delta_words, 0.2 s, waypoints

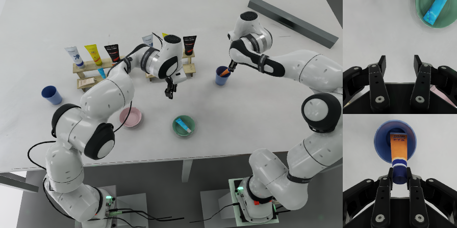R 312 1001 773, 2 100 0, 49 -1 87, 25. L -16 1013 623, -2 99 -13, -37 -13 -92, 48. Camera 1143, -2 89 45, 100 2 0

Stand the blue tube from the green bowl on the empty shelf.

R right 10 up 41 near 15 tipnear 1 tipright 1 close 25 L right 19 down 2 near 42 tipnear 6 cw 9 tipright 11 close 1
